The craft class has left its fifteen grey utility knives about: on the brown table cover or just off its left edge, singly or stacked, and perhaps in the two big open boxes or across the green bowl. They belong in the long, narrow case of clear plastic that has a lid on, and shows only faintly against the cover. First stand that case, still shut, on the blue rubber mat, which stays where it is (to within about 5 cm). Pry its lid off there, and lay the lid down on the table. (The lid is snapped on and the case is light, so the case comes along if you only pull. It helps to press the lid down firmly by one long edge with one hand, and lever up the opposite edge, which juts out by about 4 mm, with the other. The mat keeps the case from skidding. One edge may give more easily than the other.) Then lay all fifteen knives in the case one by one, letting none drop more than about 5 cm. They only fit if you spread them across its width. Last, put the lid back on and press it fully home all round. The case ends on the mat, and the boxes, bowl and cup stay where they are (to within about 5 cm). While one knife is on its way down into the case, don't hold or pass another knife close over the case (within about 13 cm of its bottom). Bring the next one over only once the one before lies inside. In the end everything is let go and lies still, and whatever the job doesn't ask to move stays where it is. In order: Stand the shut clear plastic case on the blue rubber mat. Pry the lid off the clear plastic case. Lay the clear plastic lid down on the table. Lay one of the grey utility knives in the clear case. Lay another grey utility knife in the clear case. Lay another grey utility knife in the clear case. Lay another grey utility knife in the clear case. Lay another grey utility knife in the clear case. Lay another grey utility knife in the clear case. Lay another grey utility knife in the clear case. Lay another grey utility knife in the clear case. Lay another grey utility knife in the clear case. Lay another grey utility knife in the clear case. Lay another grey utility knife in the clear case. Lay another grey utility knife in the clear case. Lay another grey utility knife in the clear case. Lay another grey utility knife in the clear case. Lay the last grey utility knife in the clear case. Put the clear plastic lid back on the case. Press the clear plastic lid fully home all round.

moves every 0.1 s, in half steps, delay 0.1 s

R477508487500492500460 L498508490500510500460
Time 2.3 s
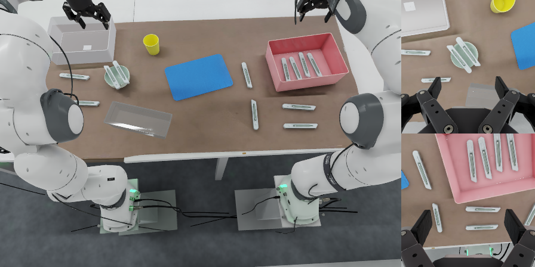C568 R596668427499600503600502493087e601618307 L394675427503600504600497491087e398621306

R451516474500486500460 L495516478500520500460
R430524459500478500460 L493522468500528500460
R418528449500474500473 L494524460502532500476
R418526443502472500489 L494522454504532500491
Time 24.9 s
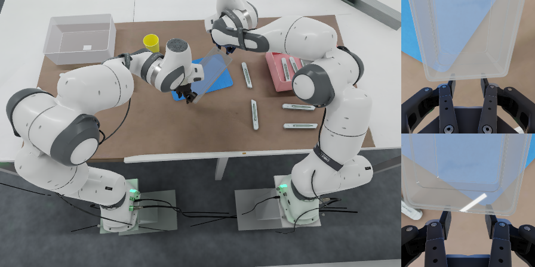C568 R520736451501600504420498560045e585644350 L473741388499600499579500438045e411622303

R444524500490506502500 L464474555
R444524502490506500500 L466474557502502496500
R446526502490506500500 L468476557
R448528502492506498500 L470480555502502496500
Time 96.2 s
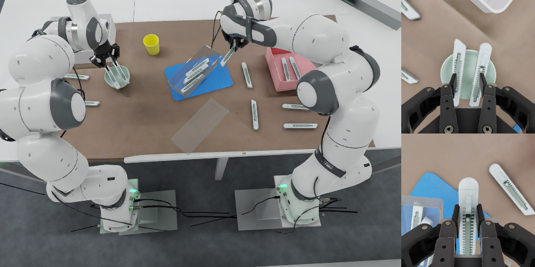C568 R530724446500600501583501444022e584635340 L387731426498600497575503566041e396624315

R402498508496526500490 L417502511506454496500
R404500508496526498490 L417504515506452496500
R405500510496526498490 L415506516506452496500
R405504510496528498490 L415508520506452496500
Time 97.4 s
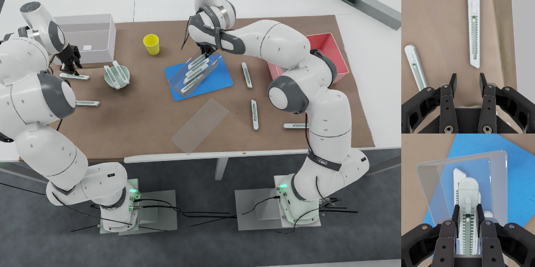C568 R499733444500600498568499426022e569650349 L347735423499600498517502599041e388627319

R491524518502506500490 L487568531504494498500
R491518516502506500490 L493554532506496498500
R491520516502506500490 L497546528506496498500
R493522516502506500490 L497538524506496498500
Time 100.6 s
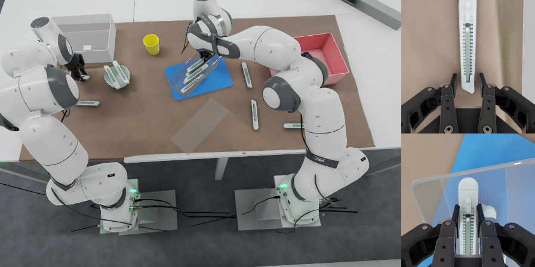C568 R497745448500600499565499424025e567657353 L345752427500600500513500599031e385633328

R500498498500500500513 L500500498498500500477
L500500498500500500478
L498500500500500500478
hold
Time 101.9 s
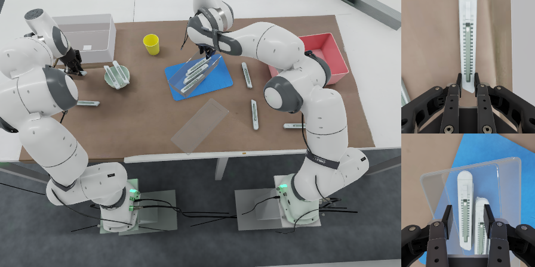C568 R498735447501600499565499424041e568654351 L345742429501600500514500599022e385631326

R523464485 L501410486
R539484476498508502500 L519428483500506504490
R555492466498514502500 L537438482500512504490
R568496457498516504500 L559454480498528504490
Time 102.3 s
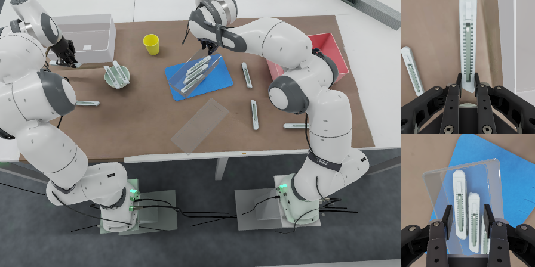C568 R501727445502600500564499423041e570648348 L346728428502600500515499599022e387628320

R576496453500518504500 L575464479500542504490
R578496447500518506500 L587476476500548506490
R578496445500518508500 L591488470500550506490
R576498445500518508500 L594494464500550508490
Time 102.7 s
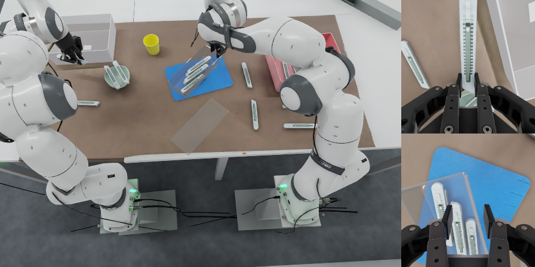C568 R512726440504600500558497419041e576640342 L357723428504600500533499594022e390626317

R576498445500518508500 L590494462500550508490
R574498447500518508500 L588494462502550510490
R572498447500518510500 L586494462504550510490
R572498449502518510500 L586494464504552510490
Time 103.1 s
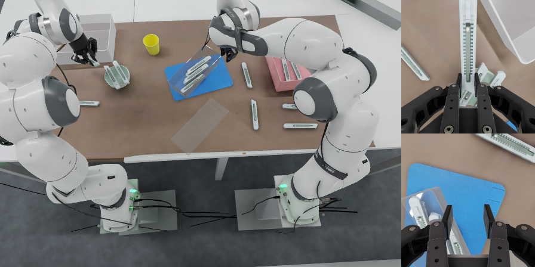C568 R523726433504600499552497415041e582632334 L372723426505600498556499583022e393624314

R572498451502518510500 L584494465506552510490
R572496451502518508500 L583496469506550510490
R570496451502518508500 L581496471506550510490
R568494453504520510500 L581498473508550508490
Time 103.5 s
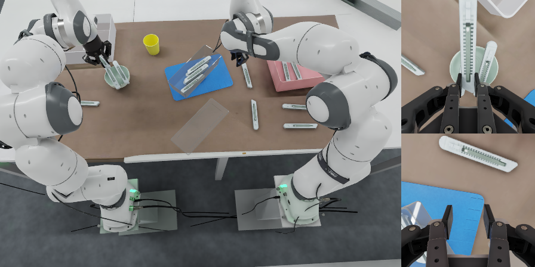C568 R535725427505600498546496411041e587626326 L387723423504600497575499566022e396623310

R568494453504520510500 L581498473508552508490
R568494455504520510500 L581498473508550508490
R570494455504518510500 L583498473508550508490
R568494455504518510500 L583496475508550508490
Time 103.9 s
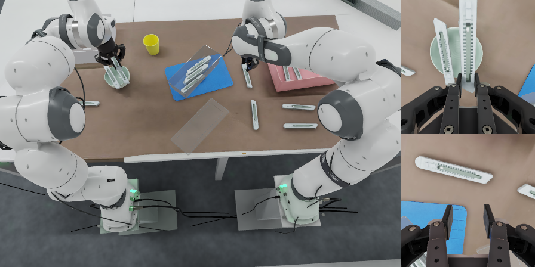C568 R546725420505600498538496408041e591622317 L401723421504600497590498544022e398622308

R568494457504518510500 L583498475510550508490
R566492457504520510500 L581498475510550508490
R566492457506520510500 L581498475510550508490
R564492457506520510500 L581498477508550508490
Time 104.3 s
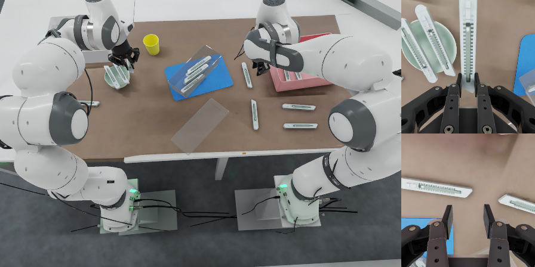C568 R557724413505600497531496405041e595619309 L415723418504600496598497520022e401622306

R564492457506520510500 L581498477510552506490
R564492459506520510500 L579498479510552506490
R564492459506518510500 L579500481510550506490
R564492461506518510500 L579500481510550506490
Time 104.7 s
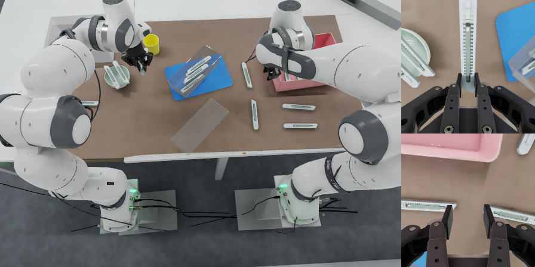C568 R568723407505600497524496403041e598618300 L430723416504600496600496494022e403622306

R564492461506518510500 L581500483510550506490
R564494461508518510500 L583502485510550506490
R564494461508518508500 L583502487510550506490
R564496461508518508500 L584502492508550506490
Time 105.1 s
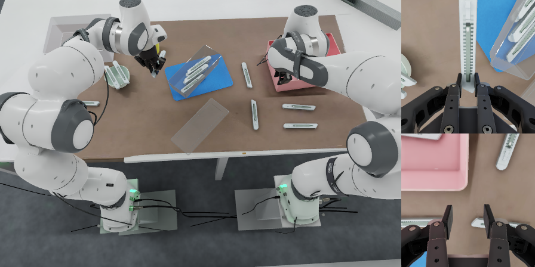C568 R579723400504600496516496401041e601617292 L443723412503600496595496469022e405622305

R566498461508518508500 L584504498508552506490
R566504463508518508500 L586506502508552506490
R568510463508518506500 L586508504508552506490
R568516465508516506500 L582512503508552506490
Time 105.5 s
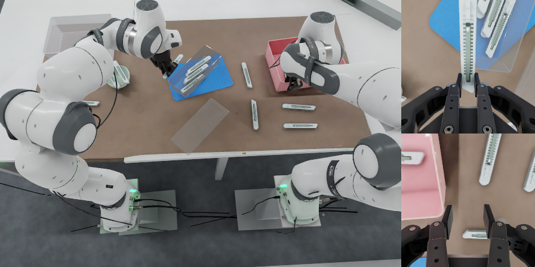C568 R589724393502600496507496400041e603617284 L457723409503600497584496446022e407622306

R567522467508516504500 L576514503508554506490
R567528469510516502500 L562522507508540506490
R565532471510514502500 L550530508508526504490
R561540475510516502500 L532542511508514504490
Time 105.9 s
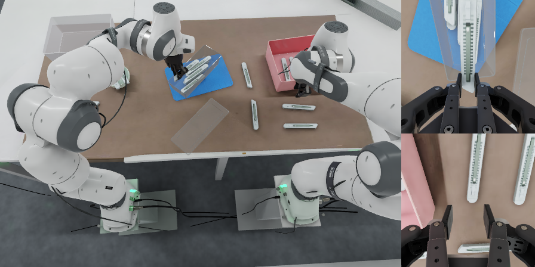C568 R599728387501600495499495400041e604618279 L468725407502600496569496428022e410623310

R559544476508516502500 L519550513508508504490
R547550482508510502500 L509548512508506504490
R538556490508506500500 L504544510510504504490
R524560499508502500500 L502540506510504504490
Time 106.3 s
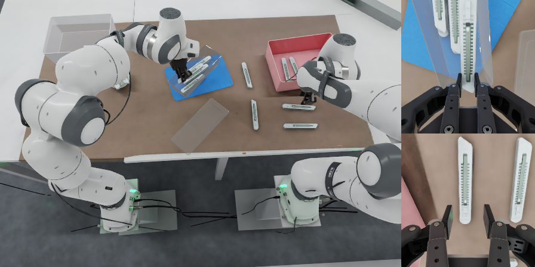C568 R607736382500600496492496400041e604618277 L472731408502600496567495426022e411625314

R516560507508500500500 L502534502510504504490
R511550512506500500500 L500526500510502506490
R511544516 L500526500510502506490
R511540518 L502528500510502504490
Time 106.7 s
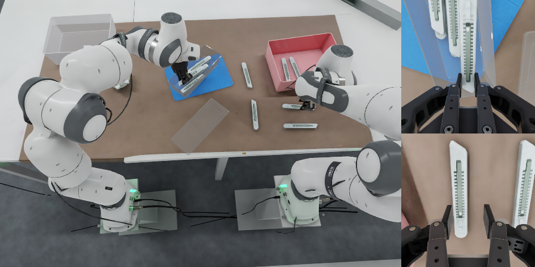C568 R607743380501600498491498400041e604618278 L472735408502600496566495425022e412626316

R511530518 L502524500510502504490
R511528518 L502526500510500504490
R511524518 L500526500510500504490
R511522518 L500526500510500504490
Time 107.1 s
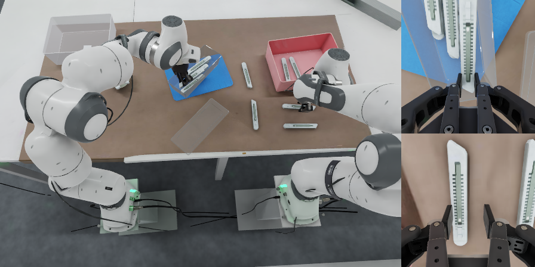C568 R607748380501600497491497400041e604618282 L472738407502600496566495425022e412626316

R511524518 L500526500510500504490
R511524518 L502526500510500504490
R511524518 L502524500510500506490
R511522518 L502520500510500506490
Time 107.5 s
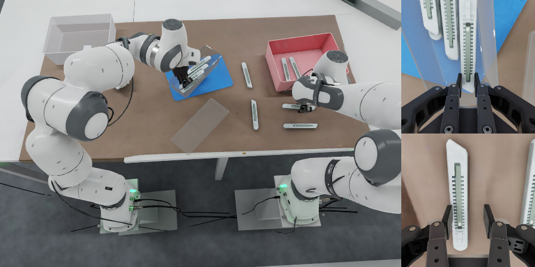C568 R607750380501600497491497400041e604617284 L472741407502600496565495424022e412627317

R511516518 L502514500510500504490
R511512518 L502510502510498504490
R511510516 L500506502510498504490
R511510516 L500506502510498504490
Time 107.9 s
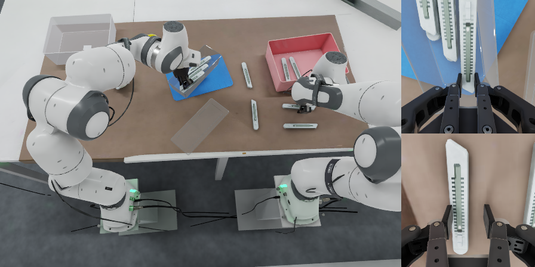C568 R608751381501600498491498400041e604617285 L473743407502600495565495424022e412627318

R511510516 L500506502510498504490
R511510516 L500504500508500504490
R509508512
R508506508
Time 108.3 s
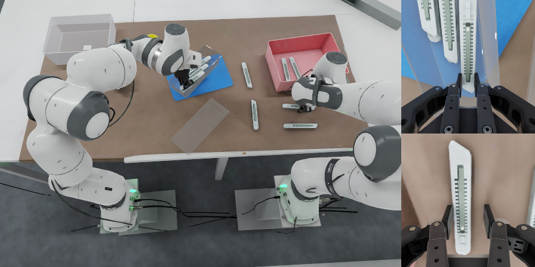C568 R608752382501600499491499400041e604617286 L473744407500600499565499424022e413627318

R504502506 L496496500
R502496506 L496494500
R500492506 L496494498
R498492504 L496494498
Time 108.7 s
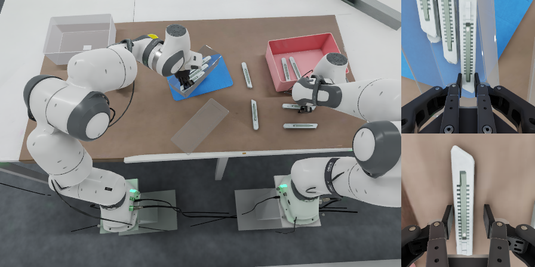C568 R609753382501600499491499400041e604617288 L473744407500600500565500424022e413627318

R498494504 L496496498
R498494502 L496498498
R496496500
R496498498
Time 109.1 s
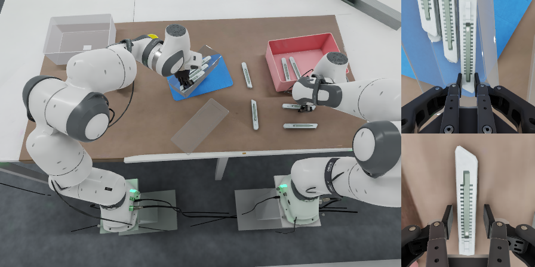C568 R609753383501600500491500400041e604617288 L473744407500600500565500424022e413627317

R496498496
R496498496
R496498496
R496498496
R498498496
hold
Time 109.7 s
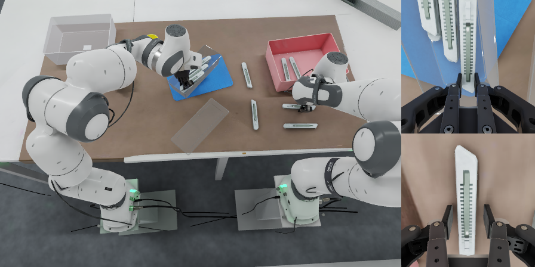C568 R609753383501600499491499400041e604617288 L473744407500600500565500424022e413627317

hold
hold
hold
R498498500500500500460 L502500500500500500519
R498498500500500500460 L502500500500500500519
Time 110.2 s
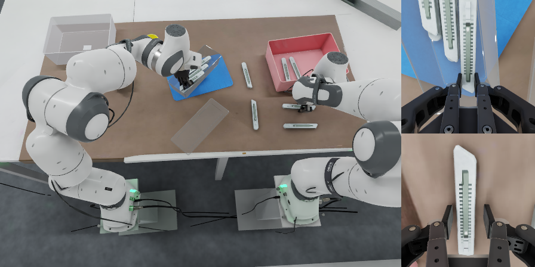C568 R609753383501600499491499400041e604617288 L472744407500600500565500424022e413627317

R498498500500500500460 L502500500500500500519
R498498500500500500475 L502500500500500500510
R498498500502500500478
R498498500502500500478
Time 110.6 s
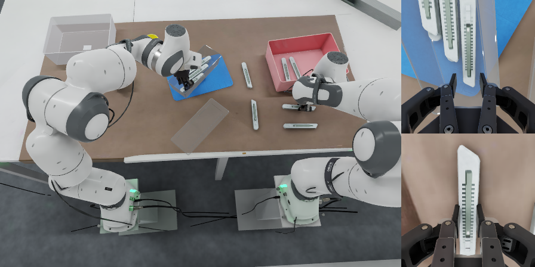C568 R609753383500600499491499400022e604617288 L472744407500600500565500424041e413627317

R498498500502500500478
hold
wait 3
R498456498 L500464500
R498408498 L500428500
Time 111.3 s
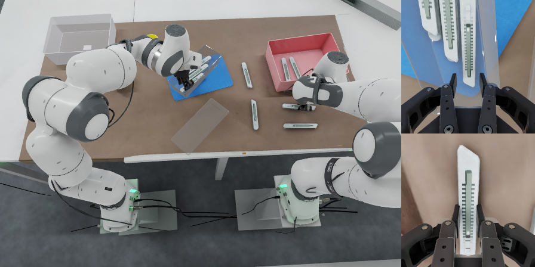C568 R609752383500600499491499400022e604617286 L473744407500600500565500424041e413626316

R492366502500494500490 L488406496
R488338507502488500490 L474398491
R469358513502484500490 L459424484496506498500
R453388520502482500490 L447452480494512496500
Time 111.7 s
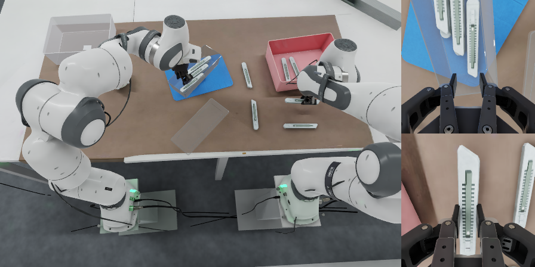C568 R607735383500600499495499400022e604619276 L471732408498600502566503425041e411625312

R455434520500486500490 L455480480494512494500
R445468526498486500490 L449498478494514494500
R437486533496484500490 L445504474494516494500
R426496539496484500490 L439504473494516494500
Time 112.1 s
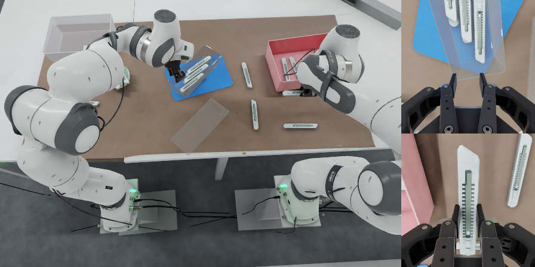C568 R599723385500600501503502400022e604620269 L463728407497600502561503421041e409622307

R420502545494484498490 L433502475496516494500
R418508549494486498490 L431500475498516494500
R416512553494486498490 L433500475498516492500
R416514557494488498490 L435500475498516492500
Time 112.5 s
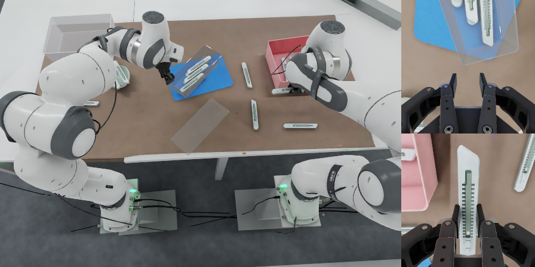C568 R587721388499600502513502401022e604619273 L452728405497600500555502417041e407621303

R413514558494488498490 L435502477498516492500
R413514560496490498490 L435502477500516492500
R411514560496490500490 L437502479500516492500
R409514560496492500490 L437502477500516492500
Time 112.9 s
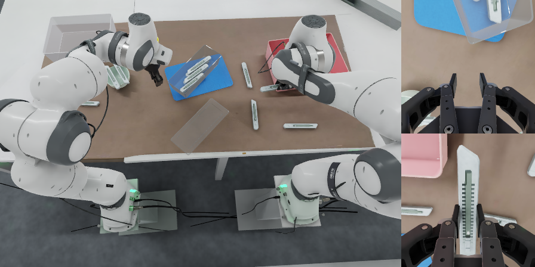C568 R575720392500600501522501402022e602618280 L441729403496600499549501413041e405620298

R409516562496492500490 L439502477500516492500
R407518562498492498490 L439502479500516490500
R407518562498492498490 L439502479500516490500
R405520562498494498490 L439502479502516490500
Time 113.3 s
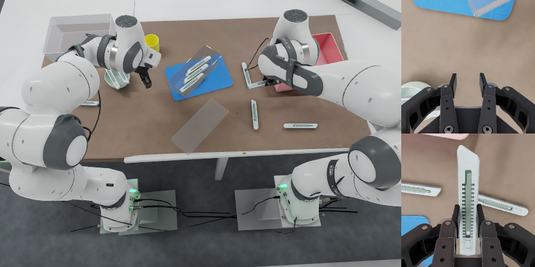C568 R562720397499600500530501405022e600617288 L430729401496600499543501410041e403619294

R407520564498494498490 L439502479502516492500
R407520564498494498490 L441502480502516492500
R407522564498492498490 L441500480502518492500
R409522564498492498490 L439500481502518492500
